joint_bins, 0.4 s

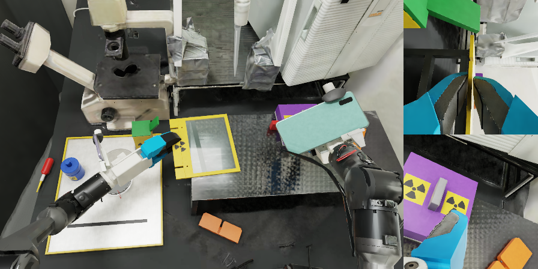R joints -13 53 -61 5 48 103, 335 -359 252, 74 -20 -65, 7 -92 37, 59. L joints -3 96 -35 54 -62 20, 399 -12 160, 56 -82 -7, 4 -6 100, 5. Camera -3 10 856, 50 -12 -86, -14 -99 6

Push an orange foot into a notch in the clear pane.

87 122 143 142 117 144 130 128 127 128 128 128 127 0
